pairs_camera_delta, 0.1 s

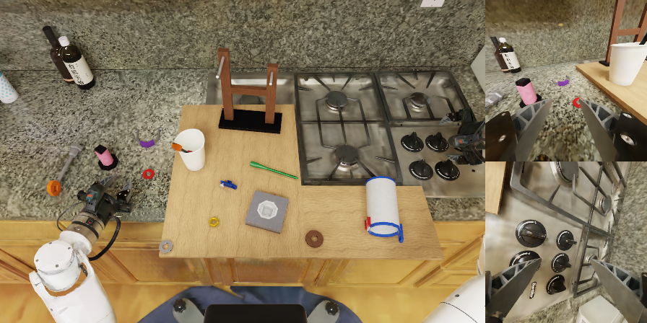R 567 -62 953, -16 2 99, -21 -98 -1, 85. L -340 53 970, 23 -62 75, 97 24 -11, 44. Camera 877, -3 -57 -82

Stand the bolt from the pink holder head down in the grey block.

L: position x=-25 y=-23 z=-5 rotation rx=-7.4 ry=-0.5 rz=+4.9 grip=-2
